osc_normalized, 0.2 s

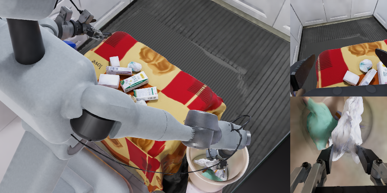R 403 -478 326, 0 0 -100, 79 61 -1, 45. L 425 210 769, 81 -13 -57, -15 -99 1, 100. Camera -207 -530 1810, 39 32 -86, 63 -78 0

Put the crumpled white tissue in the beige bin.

[-0.002, 0.003, -0.035, 0.000, 0.000, 0.000, 0.31, 0.000, 0.000, 0.000, 0.000, 0.000, 0.000, -1.00]
